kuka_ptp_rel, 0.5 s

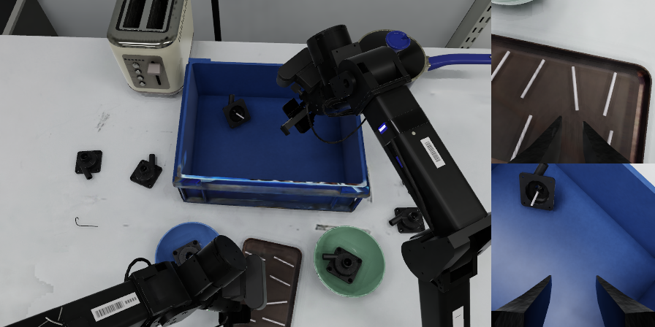R joints 26 128 139 -72 -3 -17, 474 -64 142, 36 28 -89, 68 -73 5, 39. L joints -54 76 40 -22 17 28, 134 21 37, 2 -57 -82, -100 -4 0, 16. Camera 41 32 776, 44 1 -90, 3 -100 0

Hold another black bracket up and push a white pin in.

R: PTP_REL {A1 -7.10, A2 -4.16, A3 -0.40, A4 -10.29, A5 -2.18, A6 -12.52}
R: GRIP(38.2)
L: PTP_REL {A1 0.08, A2 0.11, A3 0.00, A4 0.06, A5 0.04, A6 0.08}
L: GRIP(15.5)
